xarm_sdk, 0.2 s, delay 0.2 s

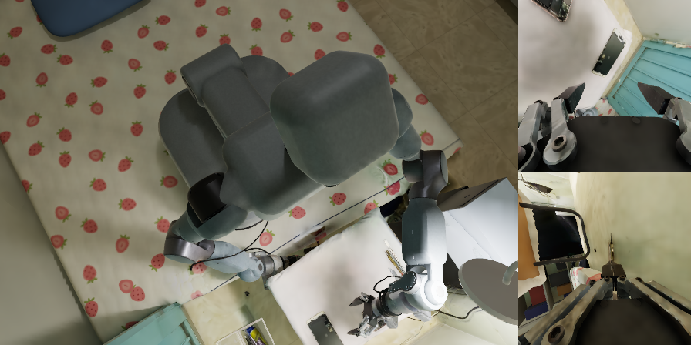R 274 -31 62, 33 77 -54, -18 -51 -84, 2. L 472 -62 382, 7 -61 -79, 51 -66 55, 92. Camera 124 -184 1516, -19 12 -98, 54 84 0
right.set_servo_cartesian([274.2, -31.1, 61.6, -122.5, -1.8, -22.2])
right.set_gripper_position(15)
left.set_servo_cartesian([471.7, -62.1, 382.3, 145.1, 15.1, 27.1])
left.set_gripper_position(768)

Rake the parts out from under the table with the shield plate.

right.set_servo_cartesian([271.8, -30.5, 62.0, -122.1, 0.9, -25.3])
right.set_gripper_position(0)
left.set_servo_cartesian([471.6, -62.2, 382.5, 145.1, 15.1, 27.0])
left.set_gripper_position(774)
